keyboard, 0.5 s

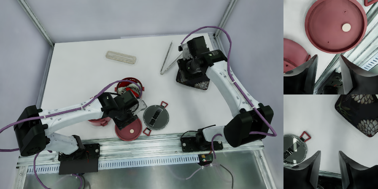R 201 689 448, -14 89 44, 95 0 30, 37. L -108 795 260, 21 97 13, 52 0 -86, 43. Camera 888, -2 89 46, 100 2 0

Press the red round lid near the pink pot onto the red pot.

R> d1 x1 L> d21 f19 s14 k1 e5 j1
